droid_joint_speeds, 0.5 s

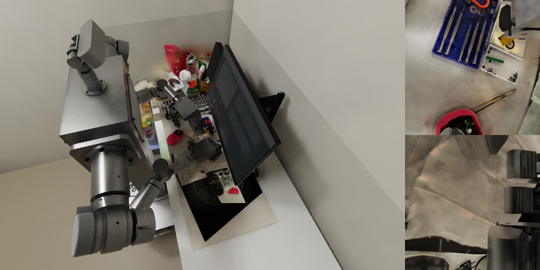R joints -124 113 -146 94 49 27 78, 363 -39 31, 20 8 -98, -97 17 -18, 10, tips -61 -80 124, -60 -94 118, -35 -109 117, -6 -90 64. L joints -67 -92 -103 114 -84 -77 -87, 295 141 70, -16 -3 -99, 77 -63 -11, 103, tips -61 58 143, -83 173 130, -61 198 127, -11 105 32. Camera 181 -537 973, 16 55 -82, 96 -28 0

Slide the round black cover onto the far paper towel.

[0.00, -0.14, 0.00, 0.10, 0.02, 0.03, 0.22, 0.81, 0.001, 0.011, 0.011, -0.006, -0.014, 0.014, -0.006, -0.015, 0.014, 0.000, 0.000, 0.000, 0.19, 0.00, -0.01, 0.22, -0.04, 0.00, -0.04, 0.18, 0.000, 0.000, 0.000, 0.000, 0.000, 0.000, 0.000, 0.000, 0.000, 0.000, 0.000, 0.000]
